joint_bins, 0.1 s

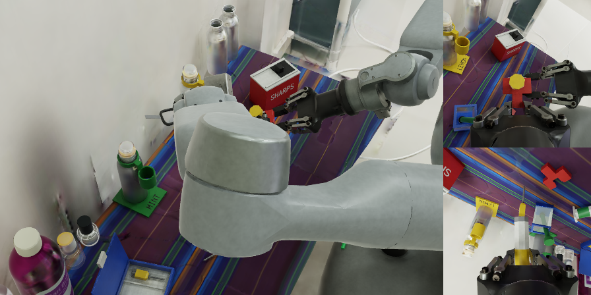R joints -15 37 -57 135 -113 25 -63, 419 -60 170, 79 26 -56, -46 85 -25, 25. L joints -56 -55 110 -103 -106 21 24, 410 -15 193, -5 -64 -77, -86 -36 36, 17. Camera 141 676 1068, 29 -55 -78, -89 -46 0

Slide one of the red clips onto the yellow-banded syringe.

128 128 128 128 128 128 128 0 128 128 128 128 128 128 128 0
